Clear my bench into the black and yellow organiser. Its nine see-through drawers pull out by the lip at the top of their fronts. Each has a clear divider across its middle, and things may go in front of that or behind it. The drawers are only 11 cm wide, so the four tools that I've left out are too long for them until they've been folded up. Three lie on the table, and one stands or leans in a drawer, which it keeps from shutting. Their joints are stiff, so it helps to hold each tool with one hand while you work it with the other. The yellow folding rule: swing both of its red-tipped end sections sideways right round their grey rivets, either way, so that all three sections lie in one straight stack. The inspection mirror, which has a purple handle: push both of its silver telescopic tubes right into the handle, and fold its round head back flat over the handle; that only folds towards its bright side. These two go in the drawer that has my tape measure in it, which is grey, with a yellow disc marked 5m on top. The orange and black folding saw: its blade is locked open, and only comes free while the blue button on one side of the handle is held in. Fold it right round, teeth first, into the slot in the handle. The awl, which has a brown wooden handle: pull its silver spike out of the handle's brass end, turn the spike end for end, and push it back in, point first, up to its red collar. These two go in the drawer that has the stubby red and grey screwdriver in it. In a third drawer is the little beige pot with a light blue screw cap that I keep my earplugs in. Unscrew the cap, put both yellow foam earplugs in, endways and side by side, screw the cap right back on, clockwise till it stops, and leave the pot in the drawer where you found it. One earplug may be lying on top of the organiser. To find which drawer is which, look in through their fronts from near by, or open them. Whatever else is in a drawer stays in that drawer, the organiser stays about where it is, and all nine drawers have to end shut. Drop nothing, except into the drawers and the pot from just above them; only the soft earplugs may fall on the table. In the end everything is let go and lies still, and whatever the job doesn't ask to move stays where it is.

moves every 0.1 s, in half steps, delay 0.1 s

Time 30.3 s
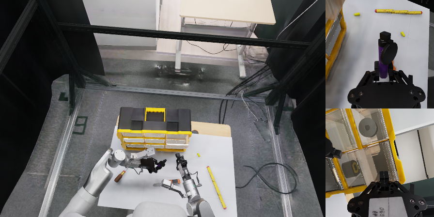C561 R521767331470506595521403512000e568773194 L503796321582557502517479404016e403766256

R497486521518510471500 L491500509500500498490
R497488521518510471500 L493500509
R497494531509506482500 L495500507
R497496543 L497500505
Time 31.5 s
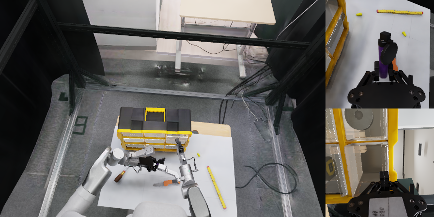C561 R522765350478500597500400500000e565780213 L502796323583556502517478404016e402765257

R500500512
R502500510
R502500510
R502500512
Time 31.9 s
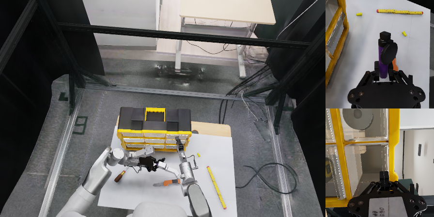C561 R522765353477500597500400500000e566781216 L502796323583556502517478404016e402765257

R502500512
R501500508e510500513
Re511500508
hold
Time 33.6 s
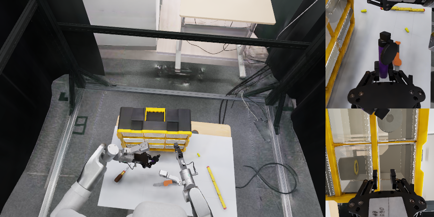C561 R521780347471500596500400500024e571778210 L495795327582557501517478404016e398760259

R502522502500498500500 L494500501
R500518502 L494498503
R502514502 L494498503
R502512502 L496498503
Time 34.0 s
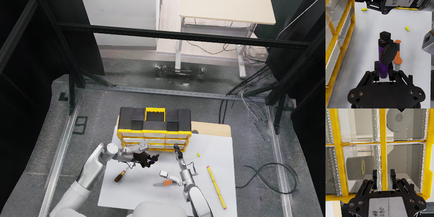C561 R521785347470500595500400500024e571779211 L493795327581558501517478404016e397759260

R500512500500498500500 L496498503e489488506
R500512500 L494496503e489486508
R502508502 L494500503
R502504502
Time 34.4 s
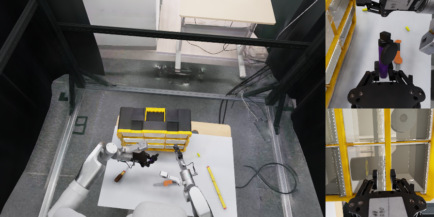C561 R521788348469500595500400501024e571779212 L493794328581558501517478404016e396758261

hold
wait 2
R503500518
R506500536
R504498540
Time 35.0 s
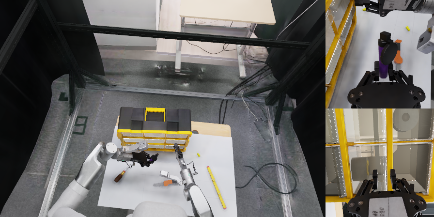C561 R521788350469500595500400500024e571779213 L492794328581558501517478404016e396758261

R501498534
R499500520500500500488
R500500512500500500488
R501502506500500500479
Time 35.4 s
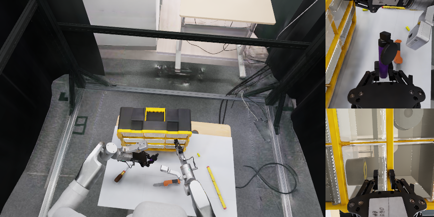C561 R522788355469500595500400500018e570780218 L492794328581558501517478404016e396758261

R501500504500500500486
R500498502500500500489
R500498502500500500489
R500498502500500500489
R500498486
R499498470
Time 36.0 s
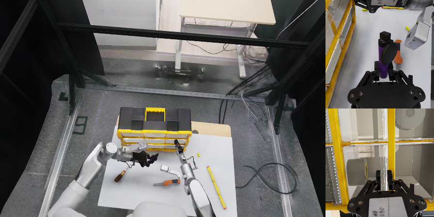C561 R522788355469500595500400500012e571780218 L493794328581558501517478404016e396758261

R497498444
R497498430
R498498448
R499498452
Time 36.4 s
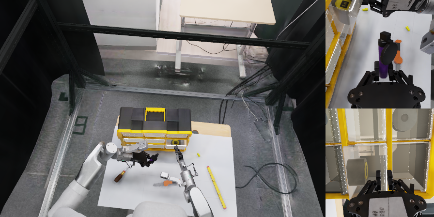C561 R522788346469500595499400500012e572778210 L493794328581558501517478404016e396758261

R498498450
R498498448
R497498470
R498498474
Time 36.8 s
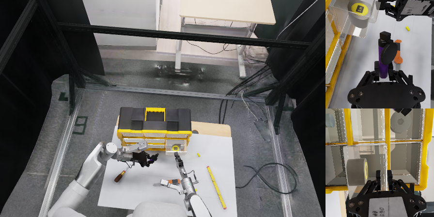C561 R521788337469500595500400500012e574775202 L493794328581558501517478404016e396758261

R498498474
R498498472
R499498478
R497498482
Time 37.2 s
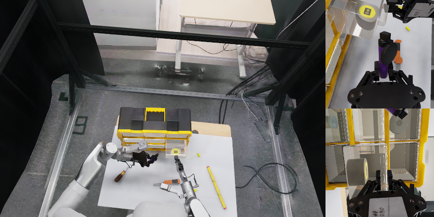C561 R521788332469500595500400500012e575773198 L493794328581558501517478404016e396758261

R498498484
R498498484
R498498484
R498498486
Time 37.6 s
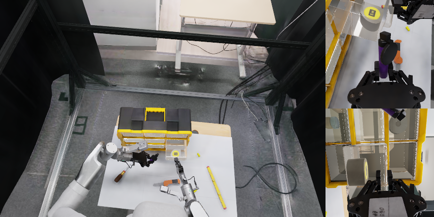C561 R521788329469500595499400500012e575772196 L493794328581558501517478404016e396758261

R498498490
R499498494
hold
hold
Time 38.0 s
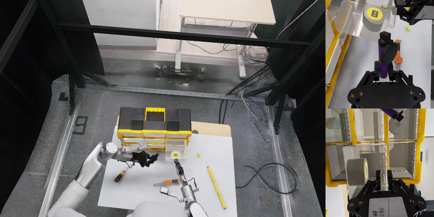C561 R521788328469500595500400500012e576771195 L493794328581558501517478404016e396758261

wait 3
R498498500500500500516
R498500500500500500516
R498500500500500502513
hold
hold
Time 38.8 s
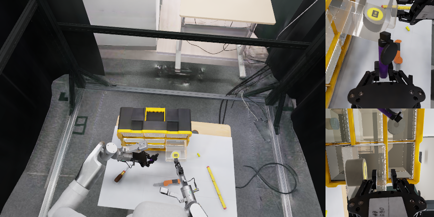C561 R521788328469500595500400500026e576771195 L493794328581558501517478404016e396758261

hold
hold
R498502476 L504492499499506506490
R499502452 L508486499500510512490
R512514462494488489500 L512476502500512514490
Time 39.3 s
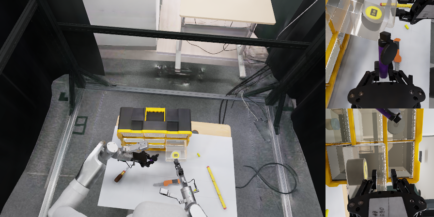C561 R521788325469499595501400500026e577770194 L493794327579561498515477404016e396757263

R526522486488478478500 L514476500500512514490
R541520502487478472500 L514476502500512514490
R539516502489476471500 L514476500500514514490e502462554
R538518500489476471500 L512476502500514514490e501454557
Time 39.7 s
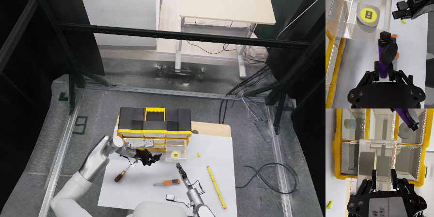C561 R525792321457512589486401507026e588765193 L495790327573568491509477403016e398753272

R541518502489476471500 L507480505500512516490
R539516502488476474500 L509480505500512516490
R541516504490476473500 L513480504500512514490
R539516504489476471500 L512478502500512514490e512448551
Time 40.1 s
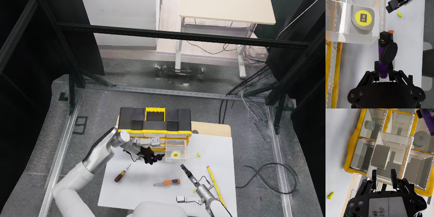C561 R532797321445529579467406512026e601758199 L497786327564576484503477403016e400746282

R541520504487476472500 L512480502498512514490e512440553
R541518504490476473500 L509484507501510518490
R543520505489476471500 L511486508500510516490
R543522505489476471500 L515486506500512514490
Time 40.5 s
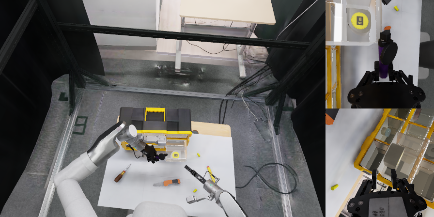C561 R539801320439546565449415512026e610752207 L500782327554582479498476403016e404737292

R543518505489476471500 L515488506500512516490e529442544
R541520502488476474500 L519490507503508518490e529438542
R541518504488476474500 L516494514507504519490
R545520501489478471500 L520494511509502517490
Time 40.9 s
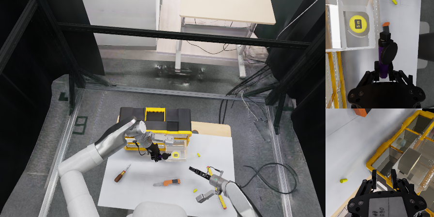C561 R546806319439563548432427508026e616748216 L503781328543587476495476403016e410727300

R547520501491480471500 L519494507507502517490
R550522494491480469500 L522496509507504519490e541446530
R551524490493482467500 L524500510507504519490e547442529
R553524488495482466500 L521502515509502519490
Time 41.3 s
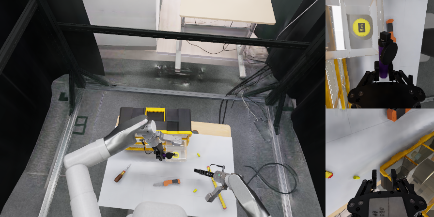C561 R553810318445576535420441503026e618747222 L507780329533592479496479402016e417721305

R552524484493482467500 L520502513507502519490
R552524486493482467500e514474528 L522502513507502519490e558452519
R552524486493482467500e515472530 L524502512507502517490e559448517
R556524483493482467500 L521502517509502519490
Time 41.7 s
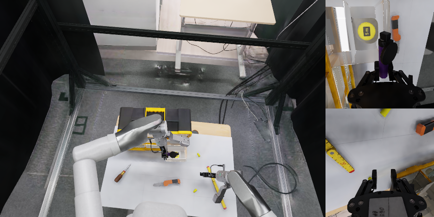C561 R564816314462590524407463493026e620743228 L512781332519597483497483401016e429712309

R552524484493482467500 L521504515507502519490
R548522486493484471500 L522502511507502517490
R537518490494486477500e508480525 L518502511506502515490e557458501
R531514491495488481500e510474525 L513500508504502512490e548458499
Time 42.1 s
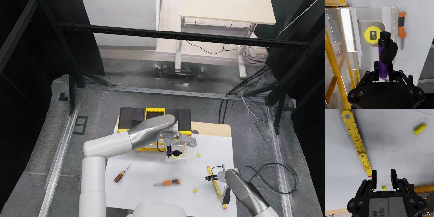C561 R574821310480597515403483482026e620742231 L516781334507599487497487401016e440705311

R524506496498494486500 L504500512505502507490
R520506499498494488500 L505500509503500506490
R519506495498494488500 L507502505503500506490
R516508496498494490500e506478515 L507500505503502506490e529470493
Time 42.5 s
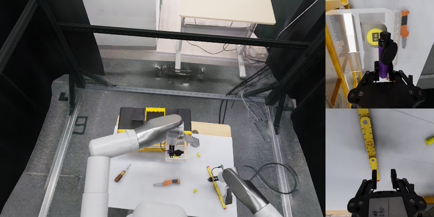C561 R578823308489599511403492477026e621739235 L517781335501599489497489401016e447700311

R514506496499496492500e509474517 L505502503e527466494
R518502499498496490500 L502500512505500505490
R516502500498496490500 L501500508503500506490
R512506498499496492500 L505500503503500506490
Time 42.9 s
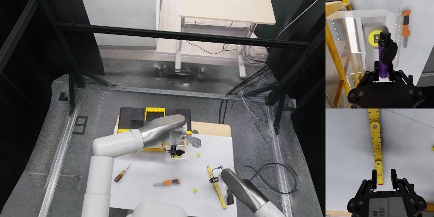C561 R581824308494599510403497474026e622736237 L519781335498600490497490401016e452695310

R510506498499496494500e506482511 L505500503e523478492
R508502499e505482509 Le517480493
R508498501 L495498509
R504498501 L499500504
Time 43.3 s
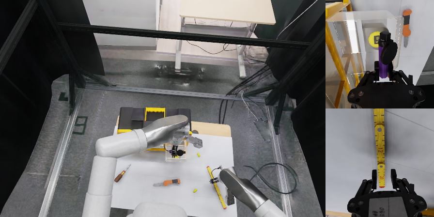C561 R582825307497600509404500472026e623735238 L519781336496600491497491400016e455692309

hold
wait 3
L499514504
L499526506
L498522502
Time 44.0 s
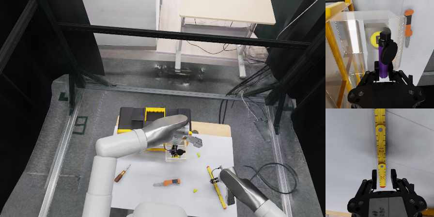C561 R582825307497600509404500472026e623734238 L519783337496600492497492400016e455693309

L498520498
L500520500e510500498
L500522498e512498498
L496512503
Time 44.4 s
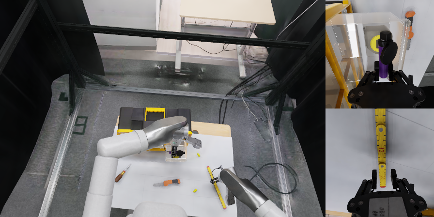C561 R582825307497600509404500472026e623734238 L519787336497600491497491400016e456695309

L498508502
L500512500
L500516498
L500516498
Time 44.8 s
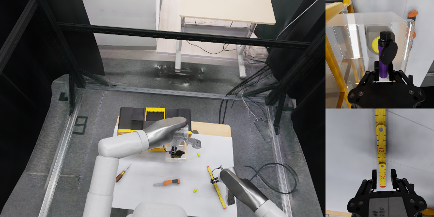C561 R582825307497600509404500472026e623734238 L519789337496600492497492400016e457695309

L500514498
L500510498498500500514
L500504498498500500507
L500502500500500500505
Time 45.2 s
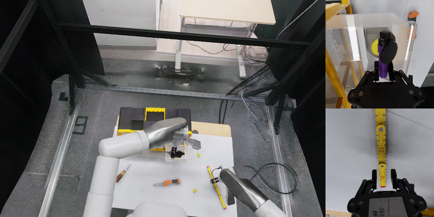C561 R582825307497600509404500472026e623734238 L519791337496600491497491400020e457696309

hold
hold
hold
hold
hold
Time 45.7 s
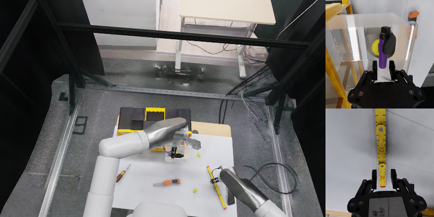C561 R582825307497600509404500472026e623734238 L519791337496600491497491400023e457696309

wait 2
R501518504 L500470500
R501534506500496500500 L500440500
R498538502 L501434504
R496540499 L501464504
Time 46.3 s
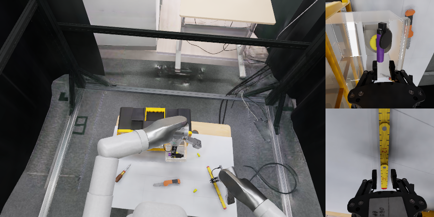C561 R583828308498599510404501470026e622736239 L519785336496599491497491400023e457693309

R496544501e495502521 L500488502
R495536497e497496523 Le509486495
R500520500 Le511486494
R498512502 L497498505
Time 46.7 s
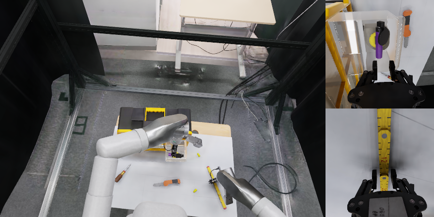C561 R583835309497600509404500470026e621736242 L519782336497599490497490401023e457689308

R496512501
R498508498498500500474
R498506498498500500474e501494508
R498504498498500500484e501492508
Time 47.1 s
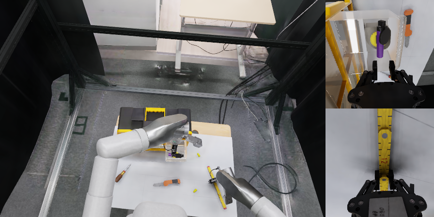C561 R583836309497600509404500470016e621737243 L519782336496600491497491400023e457689307

R500504498500500500485
R500504498500500500485
R499504496500500500485
R501488496
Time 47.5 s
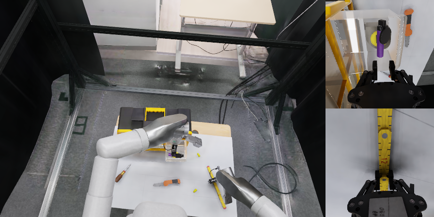C561 R582836309497600509404500470016e621736244 L519782337496600491497491400023e457688307

R501474496
R500468500
R499474504
R500480502 Le509492495
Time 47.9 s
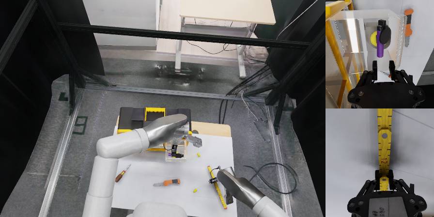C561 R582832309497600509404500470016e622734243 L519782337496600491497491400023e457688307

R500484500e505478507 Le509490495
R500486500e505476507 L499500504
R502486502
R502488502
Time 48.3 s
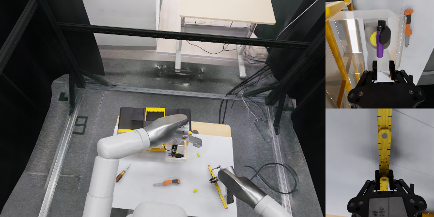C561 R582828309497600509404500470016e623731243 L519782336496600491497491400023e458687307

R500488498
R500492498
hold
Re501490506
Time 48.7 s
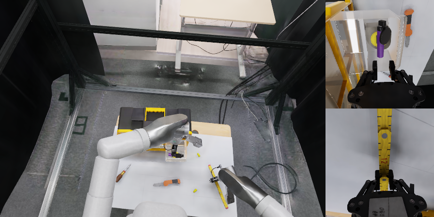C561 R582827309497600509404500470016e623730243 L519782337496600491497491400023e458687307

Re501490506
hold
hold
hold
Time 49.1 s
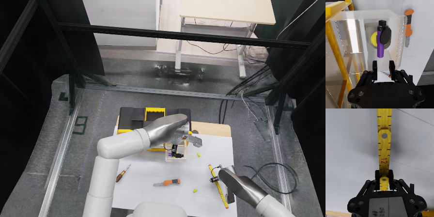C561 R583826309498600509405501470016e624728244 L519782337496600491497491400023e458687307

hold
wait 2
R471490498502490510490 L491494481498498486540
R443478497503480520490 L484490464494496475540
R453480497502484516490 L483490466492496477537
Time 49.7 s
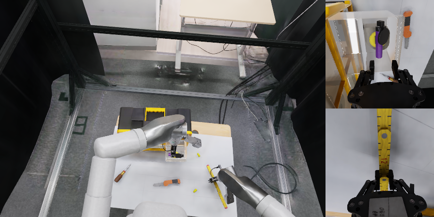C561 R578825308492599509406495466016e624728244 L518781335502600491497491400043e453687307

R455478499502486516490 L486490464494496475518
R443474499503480520490 L485488456493496469507
R453478499504484516490 L484490464492496477500e423498490
R453480499504484516490 L484490464494496477500e429496485
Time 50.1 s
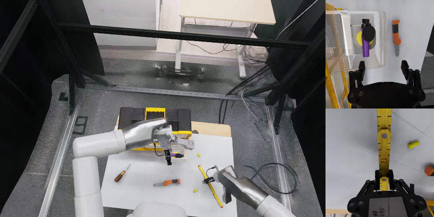C561 R567821308478597509412484454016e624727243 L515780328521597486498486401069e433690308

R441476495503480520490e502486510 L480488463496496472500
R453480497502484516490e500486512 L479490469494496477500
R453480499504484516490 L485488466494496477500
R441476499505480519490 L486486460493494471500
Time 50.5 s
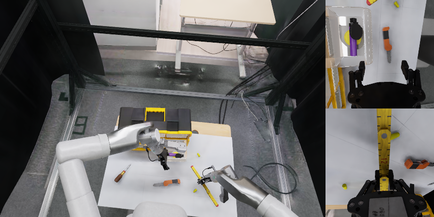C561 R557817307465593508421475444016e624725244 L512778321537592484498483401069e419692304

R451482498502484516490 L485490466494494477500
R449480498502484516490 L483492466494496477500
R439476497503480522490 L484486460495496468500
R451482499504484516490 L483492466494494477500
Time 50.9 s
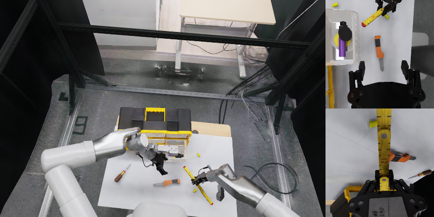C561 R546812306452587504433466434016e624725246 L510776314554582482498480402069e405697298

R455480499504484516490 L485502468492494477500
R443468497503480522490 L489504467493494471500
R458476501502484516490 L486510474493496479500
R470474503507492519490 L493512479492494477500
